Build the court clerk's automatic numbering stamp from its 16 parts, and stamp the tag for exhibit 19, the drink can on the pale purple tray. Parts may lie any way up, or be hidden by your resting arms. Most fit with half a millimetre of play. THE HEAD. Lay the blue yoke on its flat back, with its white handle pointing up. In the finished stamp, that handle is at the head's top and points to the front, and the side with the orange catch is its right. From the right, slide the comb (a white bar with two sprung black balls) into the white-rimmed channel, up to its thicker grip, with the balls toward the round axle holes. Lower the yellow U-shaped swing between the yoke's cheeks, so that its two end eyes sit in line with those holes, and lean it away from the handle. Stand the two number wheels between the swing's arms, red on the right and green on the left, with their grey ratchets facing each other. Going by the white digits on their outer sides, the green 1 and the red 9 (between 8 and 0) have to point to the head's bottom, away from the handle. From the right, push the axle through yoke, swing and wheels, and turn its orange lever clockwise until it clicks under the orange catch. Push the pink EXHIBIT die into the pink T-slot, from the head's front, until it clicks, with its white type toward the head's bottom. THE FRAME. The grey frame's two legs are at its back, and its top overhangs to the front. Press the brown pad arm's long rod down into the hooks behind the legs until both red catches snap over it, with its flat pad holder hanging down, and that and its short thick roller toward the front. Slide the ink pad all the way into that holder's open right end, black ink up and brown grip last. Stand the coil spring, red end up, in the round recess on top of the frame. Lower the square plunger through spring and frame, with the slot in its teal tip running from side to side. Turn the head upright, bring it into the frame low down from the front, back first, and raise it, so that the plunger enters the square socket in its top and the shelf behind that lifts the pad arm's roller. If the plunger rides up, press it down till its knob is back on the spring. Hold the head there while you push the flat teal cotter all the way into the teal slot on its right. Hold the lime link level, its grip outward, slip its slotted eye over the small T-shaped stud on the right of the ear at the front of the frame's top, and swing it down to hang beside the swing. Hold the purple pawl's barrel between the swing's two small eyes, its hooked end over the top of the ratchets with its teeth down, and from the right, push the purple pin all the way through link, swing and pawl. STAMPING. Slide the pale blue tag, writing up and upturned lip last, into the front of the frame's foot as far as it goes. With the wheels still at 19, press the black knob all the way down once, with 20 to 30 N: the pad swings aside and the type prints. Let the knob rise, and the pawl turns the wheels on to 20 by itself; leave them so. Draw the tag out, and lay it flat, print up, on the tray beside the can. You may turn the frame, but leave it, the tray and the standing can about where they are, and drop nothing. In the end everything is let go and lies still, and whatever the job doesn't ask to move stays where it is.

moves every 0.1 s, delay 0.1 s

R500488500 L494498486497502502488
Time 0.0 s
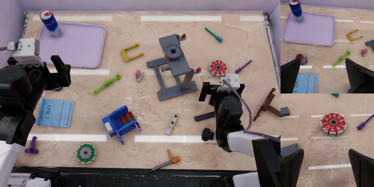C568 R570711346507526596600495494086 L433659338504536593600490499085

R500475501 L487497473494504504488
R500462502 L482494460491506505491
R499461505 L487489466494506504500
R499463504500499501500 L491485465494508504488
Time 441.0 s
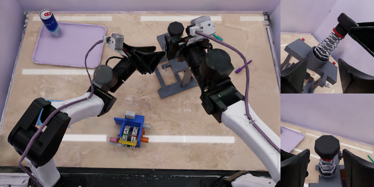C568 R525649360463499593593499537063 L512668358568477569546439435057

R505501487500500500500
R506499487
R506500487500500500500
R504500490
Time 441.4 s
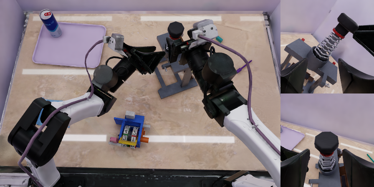C568 R526648358463498593593499537063 L512668358568477569546439435057

R503502492
R502504494
R501505495
R501505495
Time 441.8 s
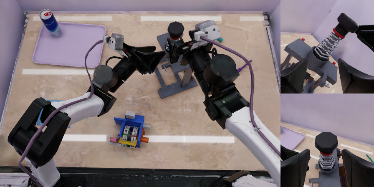C568 R527647357463497593593499537063 L512668358568477569546439435057

R501505495
R501504495
R501503496
R500503498
R500503499
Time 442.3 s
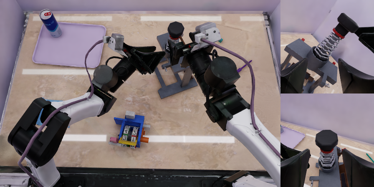C568 R527647356463497593593499537063 L512668358568477569546439435057

R500503500
R500502501
hold
hold
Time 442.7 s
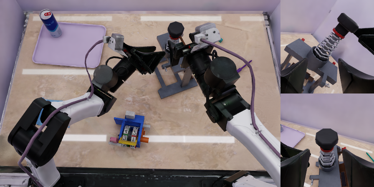C568 R527648356463498593593499537063 L512668358568477569546439435057

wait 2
R509508503498497498500 L499503496500502504500
R519517505495494496500 L498505492500504509500
R527525507492491494500 L497508489500506514500
R532529507490489493500 L496510486501508517500
R530527506489486493495 L497508485502510518500
